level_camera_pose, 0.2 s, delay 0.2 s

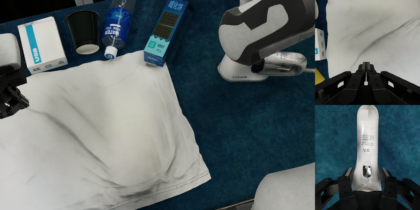R 239 766 462, 17 98 -4, -13 -2 -99, 50. L -292 713 320, 16 99 4, 27 0 -96, 1. Camera 849, 0 92 40, 100 0 0
R560691365517598496487498401050 L427678330516599504527500404001

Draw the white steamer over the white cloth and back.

R560688366517598498489500401010 L427678329516599504528500404000
